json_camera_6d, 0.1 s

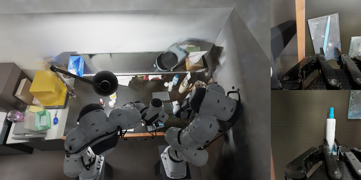R 401 219 1327, 0 53 85, -13 -84 52, 16. L 159 251 1220, 9 51 86, -10 -85 51, 28. Camera 1259, 0 -53 -85
{"right": {"position": [0.401, 0.219, 1.327], "rotation": [-0.991, 0.113, -0.070, -0.133, -0.843, 0.521], "gripper": 0.016}, "left": {"position": [0.159, 0.251, 1.220], "rotation": [-0.991, 0.133, 0.023, -0.103, -0.852, 0.514], "gripper": 0.028}}

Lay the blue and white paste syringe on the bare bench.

{"right": {"position": [0.400, 0.218, 1.327], "rotation": [-0.991, 0.113, -0.070, -0.133, -0.844, 0.520], "gripper": 0.039}, "left": {"position": [0.160, 0.252, 1.226], "rotation": [-0.996, 0.090, 0.018, -0.068, -0.850, 0.523], "gripper": 0.028}}
